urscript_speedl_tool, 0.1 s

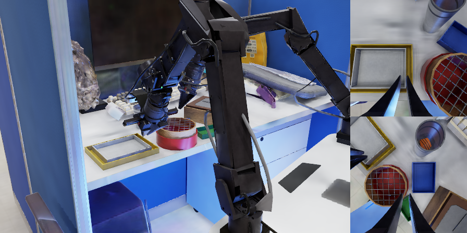R 20 349 1012, -34 94 3, 8 0 100, 16. L -87 395 894, -30 84 44, 82 0 57, 13. Camera 450, 0 36 93, 100 0 0

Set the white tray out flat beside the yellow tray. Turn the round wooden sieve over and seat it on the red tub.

speedl(in_tool([-0.006, -0.006, 0.004, 0.00, 0.00, 0.00]), a=5) # right
rq_move(209) # right
speedl(in_tool([-0.002, 0.000, 0.004, 0.00, 0.00, 0.00]), a=5) # left
rq_move(217) # left
